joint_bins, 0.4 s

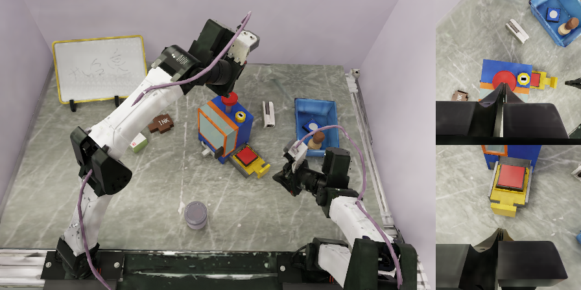R joints -6 61 18 0 -48 -34, 248 -213 75, 56 70 -45, 78 -63 -1, 0. L joints -44 125 140 -57 -1 0, 404 -69 280, 56 -51 -65, -67 -74 0, 0. Camera -175 -14 938, 52 -3 -86, 1 -100 4

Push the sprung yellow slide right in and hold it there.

139 144 125 156 137 138 0 128 119 99 148 127 129 0
